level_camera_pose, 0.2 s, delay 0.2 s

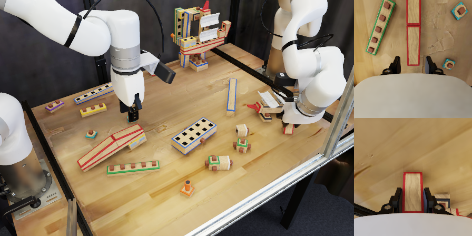R 394 651 761, 3 87 50, -100 1 5, 31. L -144 559 694, -5 100 -2, -58 -1 81, 45. Camera 700, 0 64 77, 100 0 0
R598663440503587550400501505031 L464640424495600498442499581045

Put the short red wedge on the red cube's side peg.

R599661440503587550400501504000 L464640427495600498439499579069
